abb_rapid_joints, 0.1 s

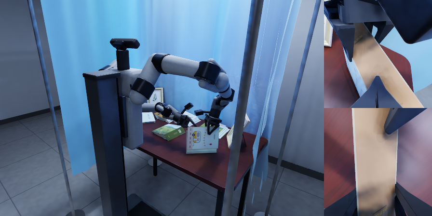R joints -50 86 -62 -105 -8 -35 -75, 285 -332 127, -30 11 -95, 72 68 -15, 34. L joints -14 17 -70 -115 39 27 0, 246 -269 149, 7 -96 -27, -90 -18 40, 0. Camera -636 -760 626, 72 60 -34, 64 -77 0
T_ROB_R: MoveAbsJ [-50.0,85.5,-62.5,-104.8,-8.5,-35.4,-74.7], vmax, fine, tool0;
T_ROB_R: g_MoveTo 34.1;
T_ROB_L: MoveAbsJ [-14.2,16.7,-70.4,-115.1,38.6,26.7,0.0], vmax, fine, tool0;
T_ROB_L: g_MoveTo 0.0;

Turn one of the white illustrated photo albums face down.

T_ROB_R: g_MoveTo 20.1;
T_ROB_L: MoveAbsJ [-13.3,16.4,-70.2,-115.3,38.2,28.1,0.8], vmax, fine, tool0;
